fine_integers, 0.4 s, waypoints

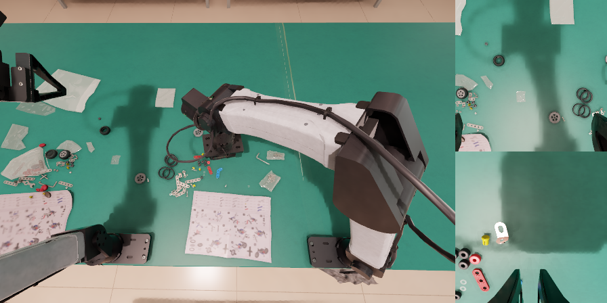R 261 20 41, 2 2 -100, 19 -98 -2, 15. L 271 349 314, 46 -1 -89, -2 -100 0, 98. Camera 52 -3 556, 39 2 -92, 2 -100 -1
26085,2031,4052,-31061,-2943,-322,1475,27061,34917,31354,30472,-311,7483,9820

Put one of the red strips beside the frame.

22104,6844,3856,-30424,-6582,-479,1627,27069,34914,31370,30468,-310,7496,9820
